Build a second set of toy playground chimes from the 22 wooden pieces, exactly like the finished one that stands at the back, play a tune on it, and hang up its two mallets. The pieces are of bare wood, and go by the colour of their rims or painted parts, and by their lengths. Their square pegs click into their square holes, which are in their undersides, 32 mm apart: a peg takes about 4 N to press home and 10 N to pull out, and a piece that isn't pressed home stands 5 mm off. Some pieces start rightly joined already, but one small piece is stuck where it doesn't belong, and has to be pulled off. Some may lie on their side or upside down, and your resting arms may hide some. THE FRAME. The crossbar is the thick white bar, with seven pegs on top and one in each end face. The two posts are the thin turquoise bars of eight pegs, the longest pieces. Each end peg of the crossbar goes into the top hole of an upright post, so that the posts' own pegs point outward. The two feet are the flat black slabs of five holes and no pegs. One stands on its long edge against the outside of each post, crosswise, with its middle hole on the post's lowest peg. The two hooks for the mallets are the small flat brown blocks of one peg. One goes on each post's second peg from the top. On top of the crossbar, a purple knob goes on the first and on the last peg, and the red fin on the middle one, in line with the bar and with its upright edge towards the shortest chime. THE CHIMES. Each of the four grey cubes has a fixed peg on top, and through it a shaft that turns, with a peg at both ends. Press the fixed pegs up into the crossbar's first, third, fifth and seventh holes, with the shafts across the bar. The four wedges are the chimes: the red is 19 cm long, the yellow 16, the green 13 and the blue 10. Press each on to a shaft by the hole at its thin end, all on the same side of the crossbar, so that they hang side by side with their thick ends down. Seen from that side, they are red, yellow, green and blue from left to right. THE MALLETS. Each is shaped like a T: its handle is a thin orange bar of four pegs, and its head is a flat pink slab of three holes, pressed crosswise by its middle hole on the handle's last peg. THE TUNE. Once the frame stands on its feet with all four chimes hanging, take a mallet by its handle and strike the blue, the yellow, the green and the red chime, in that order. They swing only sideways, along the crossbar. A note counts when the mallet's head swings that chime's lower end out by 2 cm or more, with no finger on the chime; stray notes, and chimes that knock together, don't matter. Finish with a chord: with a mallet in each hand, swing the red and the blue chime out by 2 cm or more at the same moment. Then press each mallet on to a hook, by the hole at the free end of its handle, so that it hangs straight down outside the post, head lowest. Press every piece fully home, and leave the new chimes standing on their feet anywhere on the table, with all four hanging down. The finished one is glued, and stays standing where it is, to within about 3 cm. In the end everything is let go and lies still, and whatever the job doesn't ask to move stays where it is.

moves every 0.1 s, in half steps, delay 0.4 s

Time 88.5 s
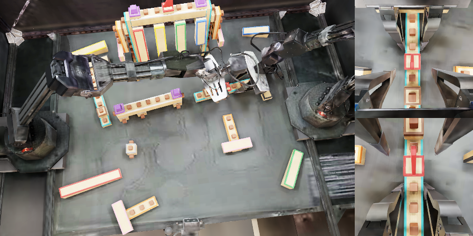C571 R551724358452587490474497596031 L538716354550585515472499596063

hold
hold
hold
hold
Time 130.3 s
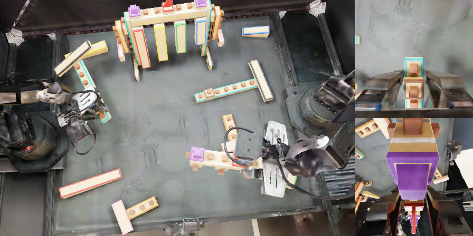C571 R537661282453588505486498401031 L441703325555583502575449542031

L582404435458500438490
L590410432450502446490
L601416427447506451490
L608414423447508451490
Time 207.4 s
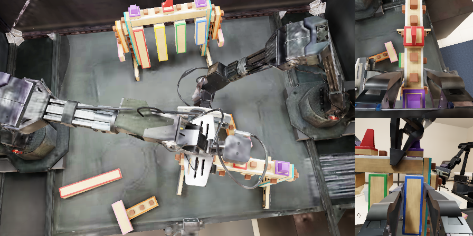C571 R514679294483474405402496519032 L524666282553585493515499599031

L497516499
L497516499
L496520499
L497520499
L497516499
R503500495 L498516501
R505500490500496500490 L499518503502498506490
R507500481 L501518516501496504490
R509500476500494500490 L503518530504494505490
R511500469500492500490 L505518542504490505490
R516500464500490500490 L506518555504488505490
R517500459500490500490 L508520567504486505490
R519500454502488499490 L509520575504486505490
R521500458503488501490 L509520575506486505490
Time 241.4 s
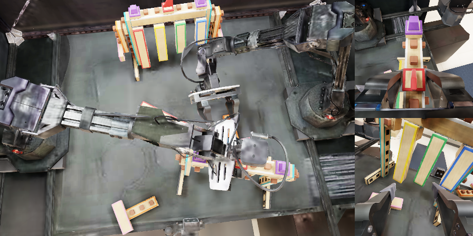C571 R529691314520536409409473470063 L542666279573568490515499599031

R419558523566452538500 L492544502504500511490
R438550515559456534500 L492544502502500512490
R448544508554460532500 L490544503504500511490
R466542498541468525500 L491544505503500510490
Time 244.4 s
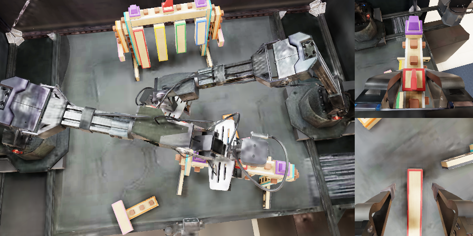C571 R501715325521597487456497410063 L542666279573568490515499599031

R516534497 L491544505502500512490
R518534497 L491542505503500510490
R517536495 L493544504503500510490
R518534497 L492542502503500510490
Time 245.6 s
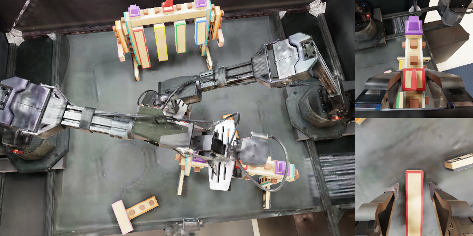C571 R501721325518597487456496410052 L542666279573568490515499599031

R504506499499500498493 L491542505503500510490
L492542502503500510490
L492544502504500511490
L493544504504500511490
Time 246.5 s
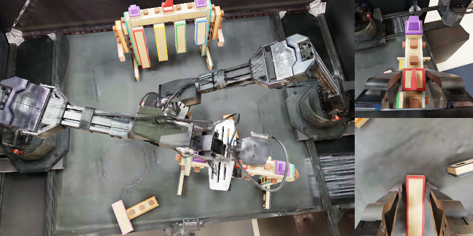C571 R503723324521597487456497410036 L542666279573568490515499599031

L490542503501500510490
L491542505503500510490
L493542504503500510490
L492544502502500512490
L490546503502500512490
L490542503504500511490
L492542507504500511490
L492544502502500512490
L490542503501500510490
L492542502503500510490
L493542504503500510490
L492542502503500510490
L490544503502500512490
R500488500 L492544502504500511490
R500474500 L492544502504500511490
R500454506491506497490 L490544503504500511490
R499436511484512495490 L491544505504500511490
R510410518467522489490 L491546505502500512490
R520394525455532484490 L492544502503500510490
R540372515449536482490 L493542504503500510490
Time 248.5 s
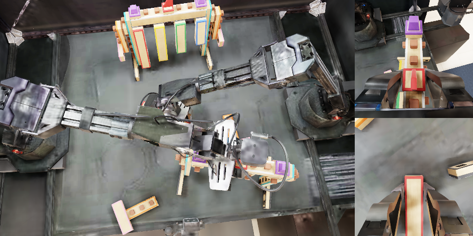C571 R504723324524596486456498410031 L542666279573568490515499599031

R553358502449536482490 L492542502503500510490
R571356484450534482490 L492542502503500510490
R580362475452532481490 L492542502503500510490
R586368467455530483490 L492542502501500510490
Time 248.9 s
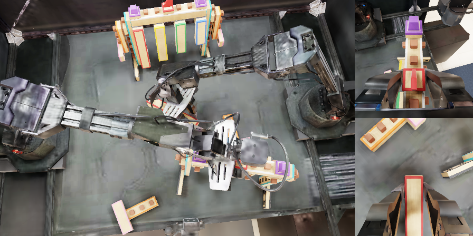C571 R509712326532588464443487419031 L542666279573568490515499599031

R587370465457528482490 L490542503504500511490
R591376463457528482490 L490542503504500511490
R594380458455528483490 L494542506503500510490
R598390451452532481490 L493540504503500510490
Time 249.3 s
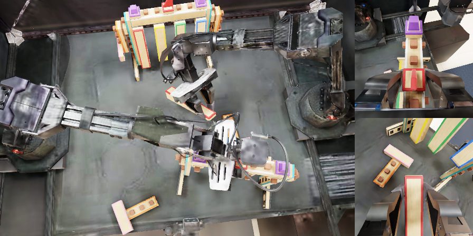C571 R521692325532569435426475437031 L542666279573568490515499599031

R600396444452534479490 L492540502503500510490
R601416435444536475490 L492542502503500510490
R603430426437540471490 L492542502503500510490
R583478424434542468490 L492544502504500511490
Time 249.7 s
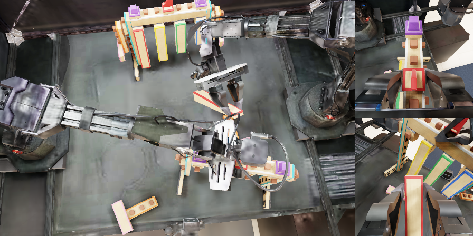C571 R538673319526546415413472458031 L542666279573568490515499599031

R565520425434544468490 L491542505503500510490
R534560439445538471490 L492542502503500510490
R514578450454530474490 L493544504504500511490
R499578463466522479490 L490544503502500512490
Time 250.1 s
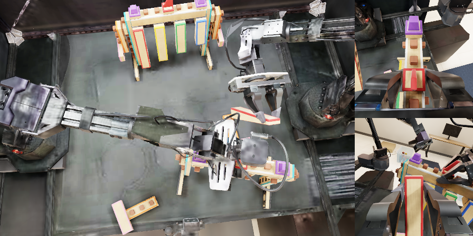C571 R557661307511513401403478486031 L542666279573568490515499599031

R495568470476516482490 L491542505503500510490
R493540471486510488490 L493542504503500510490
R494518468491506490490 L490544503502500512490
R501506477496502493490 L492544502502500512490
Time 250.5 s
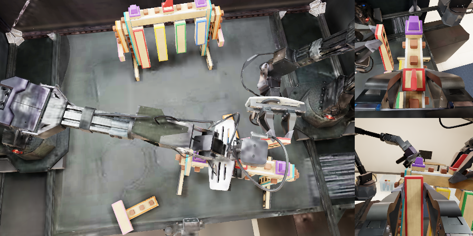C571 R564671296490482402401491512031 L542666279573568490515499599031

R503502489 L492540502501500510490
L491546505504500511490
L492542507503500510490
L490542503501500510490
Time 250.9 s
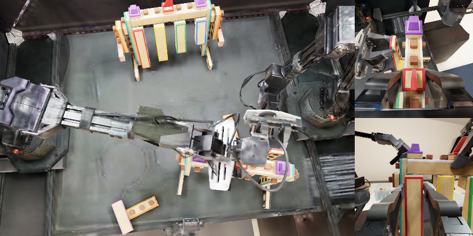C571 R563678291484476404402497517031 L542666279573568490515499599031

R504500501 L493542504503500510490
L490544503502500512490
L490544503502500512490
L491542505504500511490
L491542505503500510490
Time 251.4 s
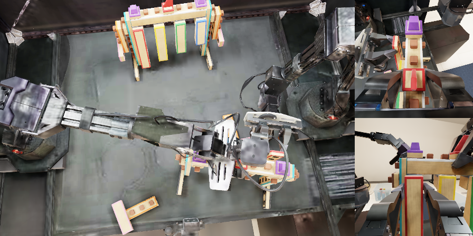C571 R563678290483476404402498518031 L542666279573568490515499599031

L491542505503500510490
L492544502504500511490
L490544503502500512490
L492542502501500510490
L493542504503500510490
L491542505503500510490
L492544502504500511490
L490544503502500512490
L490542503503500510490
L492544507504500511490
L492542502503500510490
L492544502502500512490
L491544505502500512490
R498502494497500499490 L491542505504500511490
R498504488 L493544504504500511490
R498502488 L490542503504500511490
R500502492 L493544504504500511490
R501502496 L492544502504500511490
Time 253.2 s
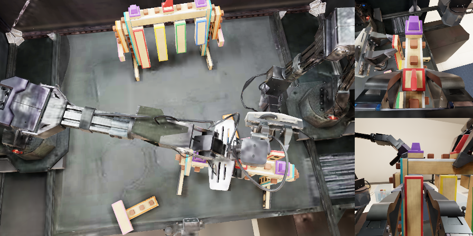C571 R563678290483475405402499518031 L542666279573568490515499599031

L490544503502500512490
L490544503504500511490
L491544505504500511490
L492542502503500510490
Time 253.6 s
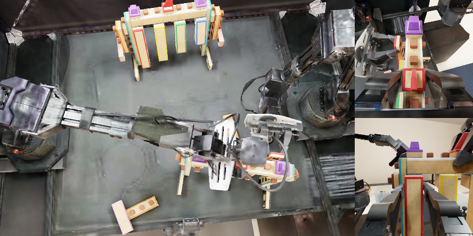C571 R563679289482474405402500518031 L542666279573568490515499599031

L493542504503500510490
L492542502503500510490
L492542502503500510490
L492542502503500510490
R497498499 L492542502503500510490
R497500497 L490542503504500511490
R496498495 L492542502501500510490
R496498495 L492544502504500511490
R496500495 L492544507504500511490
R494500495 L492542502503500510490
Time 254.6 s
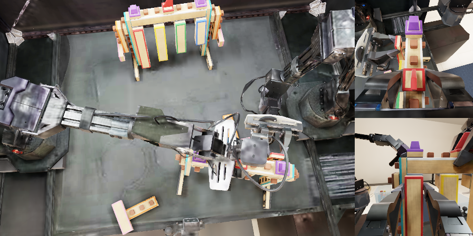C571 R563679288483474405402500518031 L542666279573568490515499599031

R494498494 L493542504503500510490
R495498491 L491542505503500510490
R495500491 L492542507503500510490
R495500489 L492544509502498512490
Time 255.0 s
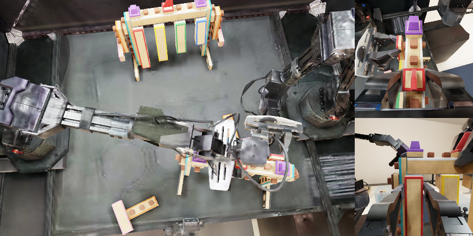C571 R563679287483474405402500518031 L542666279573568490515499599031

R498500492 L492546507502500512490
R499500496 L492544507502500512490
L491544505502500512490
L492542507503498510490
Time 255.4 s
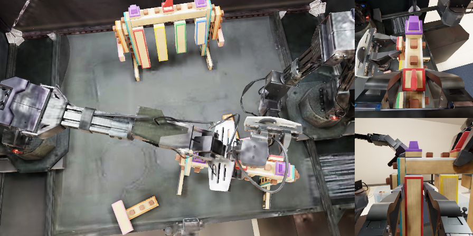C571 R562679286482474405402501519031 L542666279573568490515499599031

L492544507504498511490
L492544507504500511490
L491542505501500510490
L491542505501500510490
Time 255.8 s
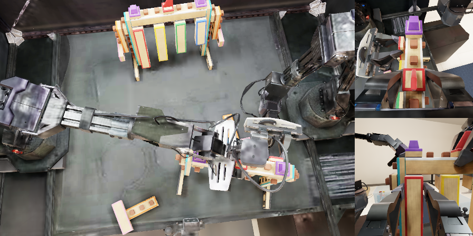C571 R562679286482474405402500519031 L542666279573568490515499599031

L493544504504500511490
L494544506504500511490
L492542507504500511490
R499500498 L492542509504500511490
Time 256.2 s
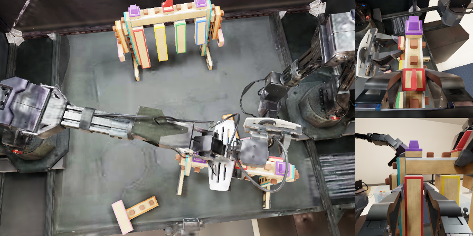C571 R562679286482474405402500518031 L542666279573568490515499599031

R503500497 L493542511504498511490
R505500494500498500490 L496542526504496511490
R506500492 L499542544504494511490
R507500489500496500490 L502544560504490511490
R509502487 L502544575504488511490
R509502487 L504546587504484511490
R510502484500494500490 L506544601505482511490
R510502486500494500490 L504544595505484511490
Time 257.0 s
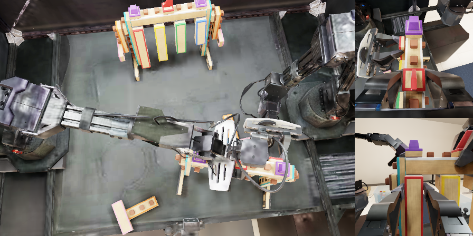C571 R562679285482474405402500518031 L542666279573568490515499599031

R511502488500494500490 L504544595505484511490
R511502488500494500490 L504544595505484511490
R511502488500494500490 L504544595505484511490
R506500492 L500544554504490511490
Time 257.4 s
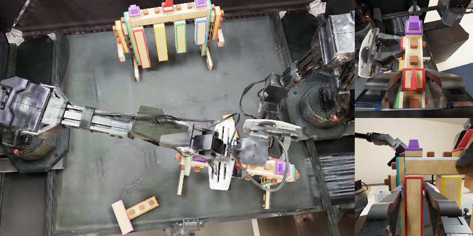C571 R562679285483474405402500518031 L542666279573568489515499599031

R503500497500498500490 L493542513503498510490
R500500500500500500490 L492542509504498511490
R497500503500502500490 L493542504503500510490
R497500503 L492542500503500510490
R495500506 L491544499504500511490
R497500503 L489542497503500510490
R495500506 L491542497503500510490
R497500505 L491542499503502510490
R497500505 L490544501504500511490
R497500505 L491544499502500512490
R495500506 L491544499502500512490
R497500503 L491544499502502512490
R497500503 L489544497502502512490
L491544497504502511490
L491542499503500510490
L491540499503500510490
L491542497501502510490
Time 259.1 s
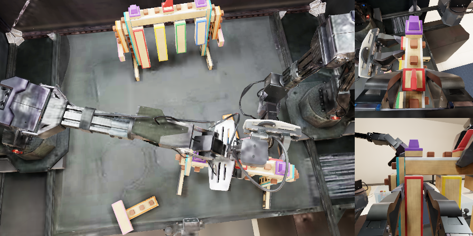C571 R561679285483474405402500518031 L542666279573568490515499599031

R497500505 L491542497503502510490
R496500508 L491542499503502510490
R496500508 L491544499504502511490
R497500505 L491544499504502511490
R497500505 L491544497504502511490
R495500506 L491542497503502510490
R497500503 L491544497504502511490
R495500506 L491544497504502511490
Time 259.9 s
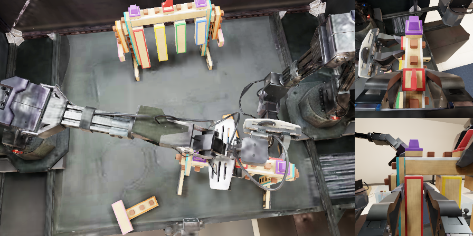C571 R562679285483474405402500517031 L542666279573568490514499599031

R497500503 L491542497503502510490
R497500503 L491542499503502510490
R497500503 L491544497504502511490
R497500503 L491544497504502511490
R495500504 L491542497503502510490
R495500504 L491542497503502510490
R497500503 L491542497503502510490
R497500503 L491544497504502511490
R499500503 L492544500504500511490
R500500500 L493542504503500510490
R502500499500500500523 L494518502502500506490
R504498499500500500523 L498494501500500500490
R504498499500500500519 L497498499500500500534
R505498496 L497500499501500502534
R507498496 L497500499500500500529
R507498496 L497494499499500498509
R507498496 L499492496
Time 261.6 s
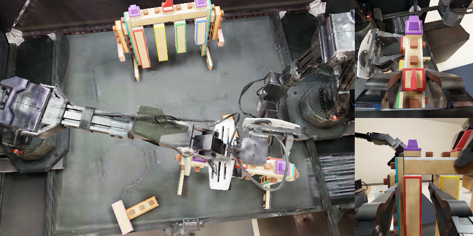C571 R561679286482475405402500518051 L542666279573568490514499599033

R503498497 L497494497
R503498497 L497494499
R506504513 L497492497
R507508529 L498492501
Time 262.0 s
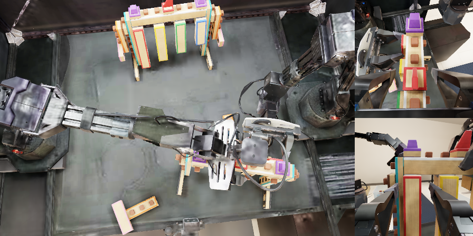C571 R561679286482475405402500518052 L541667279572569490514499599063

R505516551506500498500 L486478502
R505522563512500498500 L474464504
R495530566534496500500 L458448507
R491536566552492500500 L448444508
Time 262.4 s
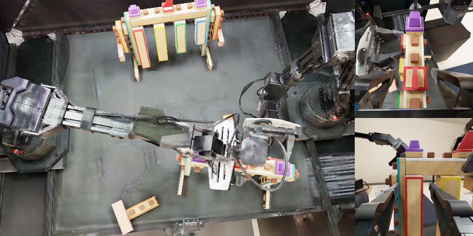C571 R562678286484475405401499517052 L541667279572569490514499599063

R474546577571488505511 L442440503
R463558589581488506511 L441444497501500504500
R449566599586486507507 L432452469499496511500
R442572604588486506500 L423464446499492517500
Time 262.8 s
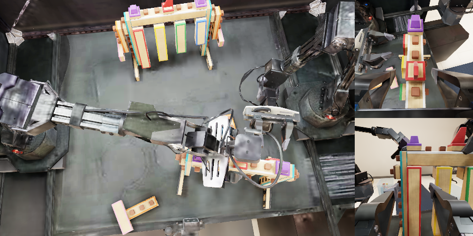C571 R563682296486486402401499515052 L537661281573568490514499599063

R436576604590486506500 L405474425498488521500
R433578602590486508500 L392478416498486526500
R437576588588484508500 L384504423497480530500
R442574577586484507500 L383528434498476534500
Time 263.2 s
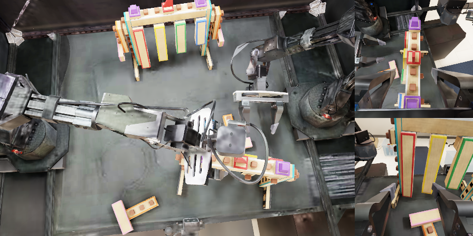C571 R557690311495532406400493503063 L526652280570571492510501599063

R453566557578484507500 L393572452499476538500
R457560545569486508500 L404604467498476540500
R468554527552488507500 L419628481500476540500
R476552516540492507500 L430636490499476538500
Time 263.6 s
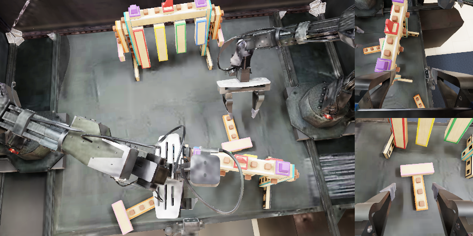C571 R548702327501576435401494491063 L507651266558581497498505600063

R482532510523496506500 L442646495499478536500
R492516507511498503500 L450654495499480536500
R495508506 L459658496498482534500
R497506503 L465656501498482534500
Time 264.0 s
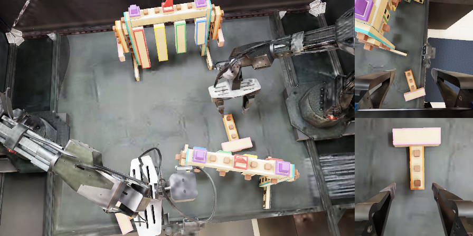C571 R543712332504594467402497481063 L491668260539592502481506598063

R495506504 L472642504499482532500
R497506503 L477630507501482529500
R496502501 L483612507501486523500
L487600506502490518500
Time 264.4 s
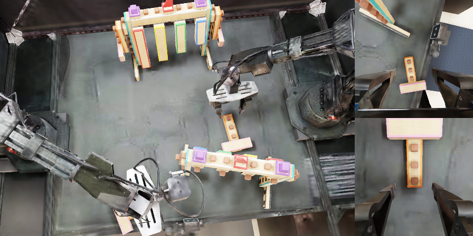C571 R542714333503597474402497480063 L483691259521598502469504595063

L490568507502494512500
L492540507500496508500
L494520508502498506500
L493520511502498508500
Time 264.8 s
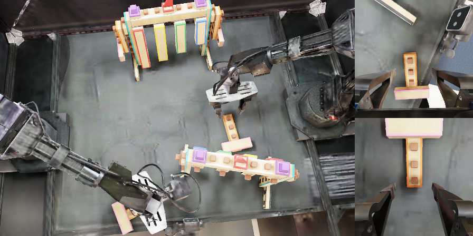C571 R542715333503597475402497480063 L480710259508600502460501592063

L493520511504498507500
L495518510504498505500
L496512508
L497506505
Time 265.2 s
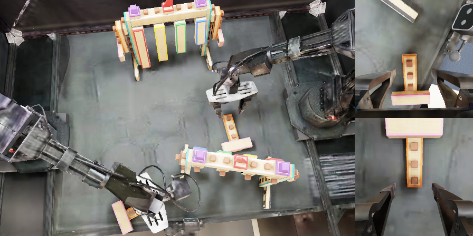C571 R542715333503597475402498480063 L480715258506600501459501591063

L497506505
L499504503
hold
hold
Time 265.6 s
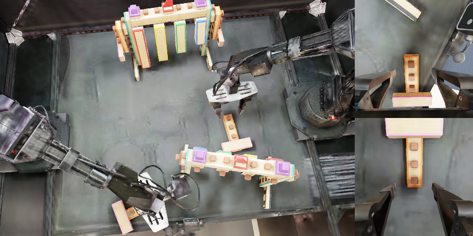C571 R542715333503597475402498480063 L479717259504600502458500591063

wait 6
R501510497 L499508498
R501518496 L500516500
R502526493 L499524498
R508528491 L502526499
R512528490 L499524498
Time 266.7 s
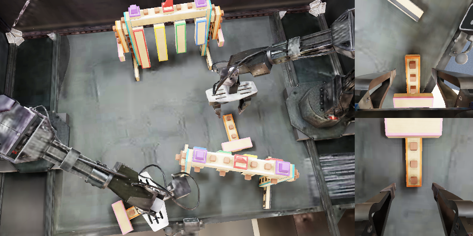C571 R541715333502597475402497480063 L479717260503600503458499591063

R514526490 L501520497
R514524491 L499518498
R512524492 L499518498
R514524491 L499516498
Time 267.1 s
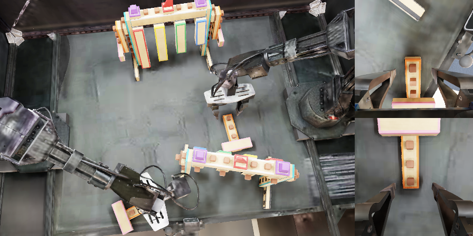C571 R540718333501597475402496481063 L479721260503600503458499591063

R514520491 L499514498
R515514493499496496488 L499508498498502501488
R515510495499498498488 L500504500500500500488
R516508497499498496492 L500502500500500500493
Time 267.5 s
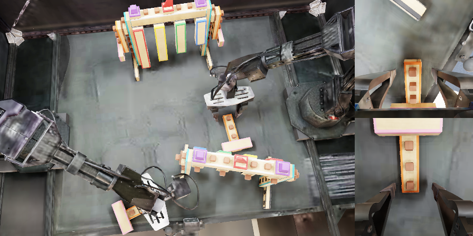C571 R540721332501597475402496481063 L479725260503600503458499591063

R515506495
R513506496
R513506496
R511504496
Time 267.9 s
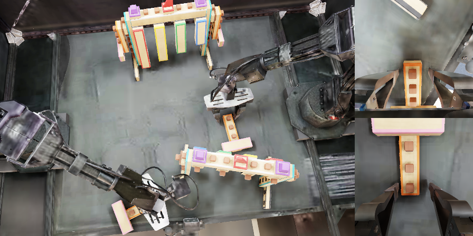C571 R540722331501597475402496480052 L479726260503600503458499591053

R508502498499500498489 L500500500500502500488
R504502499500500500489 L500500500500500500488
R502502499500500500493 L500498500500500500493
hold
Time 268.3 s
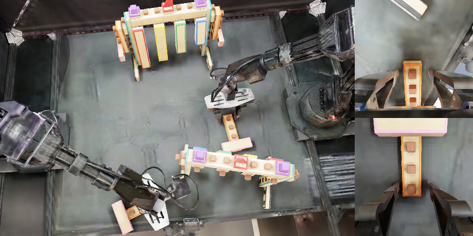C571 R541723331502597475402497480051 L479726260503600503458499591052

hold
hold
R501500502500500500460 L500498500500500500460
R501500502500500500460 L500500500500500500460
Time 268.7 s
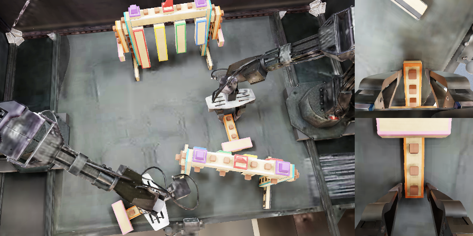C571 R542723331503597475402497480040 L479726260503600503458499591041

R500500500500500500470 L501500497500500500470
R500500500500500500470 L500500500500500500471
R501500502500500500470 L500500500500500500471
hold
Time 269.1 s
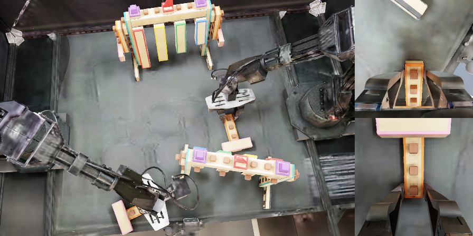C571 R542723331503597475402497480031 L479726260503600503458499591031

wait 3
L501486497
L500474500
L492448496
L489424493496502495490
R500488500 L474412510495498491490
R500474500 L454412529495492491490
R490450501501504502490 L443426566499482496490
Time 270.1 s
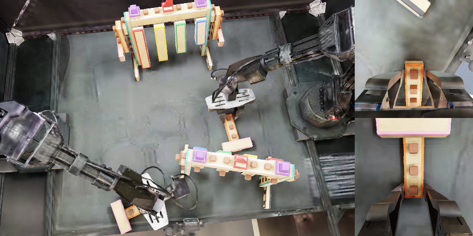C571 R542723331503597475402497479031 L478725260501600504458497591031

R476430505501510504490 L444438595499474498490
R447418517501514504490 L450452622500464500490
R427416527501518504490 L455462633500458500490
R403418538501520504490 L456472635501454502490
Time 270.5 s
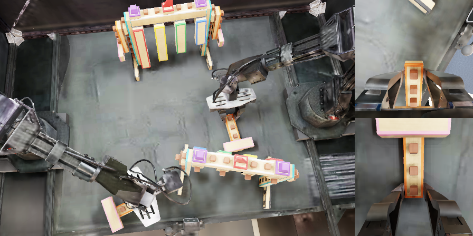C571 R543721331504597474402499479031 L473712264504600502455500589031

R388420545499522504490 L458476634501452502490
R377428542501522504490 L460482636500448500490
R369430536501522504490 L461486638500444500490
R368440512501522504490 L462490633501442502490
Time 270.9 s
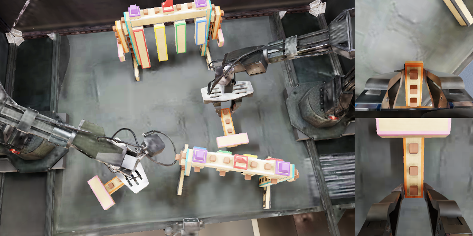C571 R536710333503597474401499487031 L464704284504600503437500578031

R369450490499524504490 L462494627499442503490
R395470457499520504490 L463496612499446503490
R417484429500516506490 L464498601499450503490
R445492417501512504490 L467496563499462503490
